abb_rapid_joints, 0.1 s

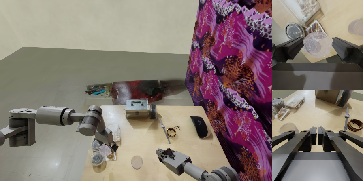R joints 77 -99 -96 -102 11 43 -16, 415 -136 94, 58 41 -71, 55 -84 -3, 3. L joints 38 78 -14 -96 -53 89 -66, 430 168 115, 0 0 -100, -48 -88 0, 73. Torso joints 46. Base. Camera 104 -1 887, 73 0 -68, 0 -100 0
T_ROB_R: MoveAbsJ [76.9,-99.1,-96.5,-102.2,10.8,43.2,-16.1], vmax, fine, tool0;
T_ROB_R: g_MoveTo 3.1;
T_ROB_L: MoveAbsJ [37.6,78.0,-14.1,-95.9,-53.1,89.0,-66.0], vmax, fine, tool0;
T_ROB_L: g_MoveTo 73.0;
Set_torso [45.5];
Set_base [0.0,0.0,0.0];

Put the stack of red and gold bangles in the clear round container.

T_ROB_R: MoveAbsJ [86.8,-99.5,-90.4,-104.4,7.3,65.4,-11.8], vmax, fine, tool0;
T_ROB_R: g_MoveTo 3.0;
T_ROB_L: g_MoveTo 69.8;
Set_base [0.0,0.0,-0.1];
